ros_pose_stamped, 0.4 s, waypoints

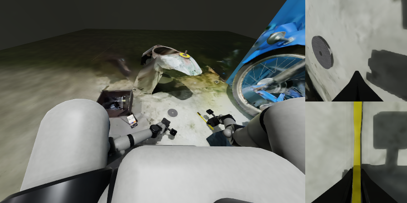R 478 -469 13, 32 14 -94, 41 -91 0, 11. L 439 -68 49, 49 -42 -77, -59 49 -64, 0. Base. Camera 69 60 739, 68 0 -73, 1 -100 1
right_pose: {position: {x: 0.4781, y: -0.4686, z: 0.0133}, orientation: {x: -0.962, y: -0.205, z: -0.175, w: 0.036}}
right_gripper: {position: 0.0110}
left_pose: {position: {x: 0.4388, y: -0.0682, z: 0.0492}, orientation: {x: -0.397, y: 0.852, z: -0.311, w: 0.142}}
left_gripper: {position: 0.0000}
base: {forward: 0.0000, left: 0.0000, turn_left: 0.000}

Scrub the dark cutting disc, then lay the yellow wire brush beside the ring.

right_pose: {position: {x: 0.4837, y: -0.4688, z: 0.0165}, orientation: {x: -0.959, y: -0.212, z: -0.187, w: 0.025}}
right_gripper: {position: 0.0000}
left_pose: {position: {x: 0.4385, y: -0.0686, z: 0.0493}, orientation: {x: -0.397, y: 0.852, z: -0.311, w: 0.142}}
